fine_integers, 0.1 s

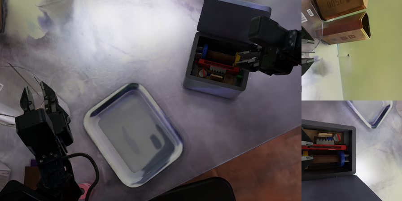R 406 -263 158, 27 45 -85, 87 -49 2, 17. L 414 201 294, 92 12 -37, 9 -99 -9, 24. Camera 206 25 1006, 19 -5 -98, -26 -97 0
40595,-26346,15765,-24073,-14114,-7029,1734,41447,20103,29420,-24939,-395,-16869,2396

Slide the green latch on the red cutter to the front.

40595,-26274,15168,-24073,-14136,-7019,1837,41449,20101,29432,-24922,-385,-16868,2356
